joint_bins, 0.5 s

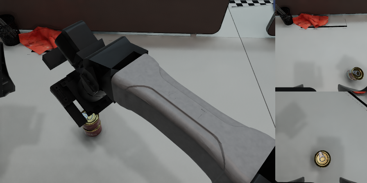R joints 48 129 129 -56 -1 -1, 354 95 151, 37 42 -83, 76 -65 0, 74. L joints -1 75 79 -48 0 0, 339 292 243, 72 -1 -69, -2 -100 0, 73. Camera 62 -26 603, 62 4 -78, 6 -100 0

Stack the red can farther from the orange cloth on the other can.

128 129 131 126 128 128 255 128 128 128 128 128 128 252
